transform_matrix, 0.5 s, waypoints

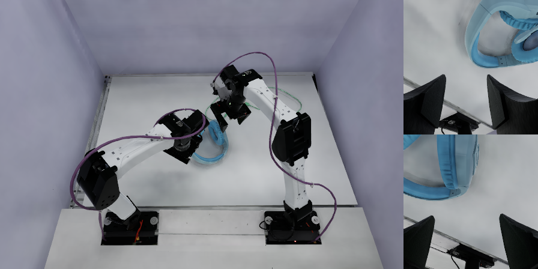R 355 -83 141, 4 22 -97, 54 -83 -16, 87. L 229 79 141, 30 6 -95, 84 -49 23, 54. Camera -173 35 952, 51 0 -86, 0 -100 0
right matrix: 0.841 0.540 0.045 0.355 0.519 -0.826 0.219 -0.083 0.155 -0.161 -0.975 0.141; gripper: 0.087
left matrix: 0.455 0.838 0.302 0.229 0.868 -0.493 0.060 0.079 0.199 0.235 -0.951 0.141; gripper: 0.054

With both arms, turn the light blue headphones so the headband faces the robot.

right matrix: 0.852 0.524 -0.007 0.325 0.515 -0.834 0.201 -0.117 0.100 -0.174 -0.980 0.155; gripper: 0.086
left matrix: 0.462 0.849 0.257 0.216 0.854 -0.504 0.130 0.125 0.239 0.159 -0.958 0.147; gripper: 0.056
